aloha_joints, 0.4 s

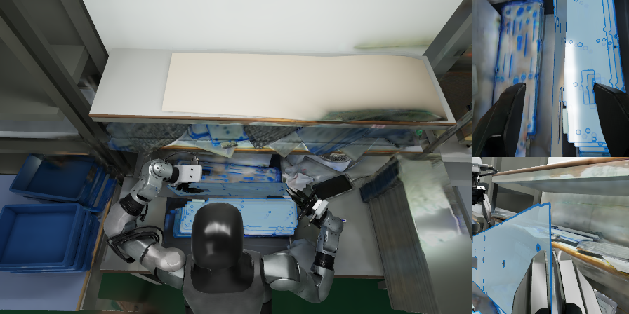R joints -2 -34 -33 -14 55 -4 70, 236 -196 276, 53 77 35, 77 -62 19, 3. L joints -86 75 -35 -16 -42 47 -76, 267 79 260, 10 -68 -72, -98 7 -21, 48. Camera -101 -15 1084, 49 -2 -87, 0 -100 2
[-1.506, 1.305, -0.617, -0.278, -0.725, 0.822, -1.324, 0.59, -0.033, -0.592, -0.571, -0.250, 0.962, -0.063, 1.221, 0.03]

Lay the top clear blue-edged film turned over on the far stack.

[-1.506, 1.305, -0.617, -0.278, -0.725, 0.822, -1.324, 0.59, -0.141, -0.532, -0.550, -0.149, 0.884, -0.248, 1.344, 0.00]
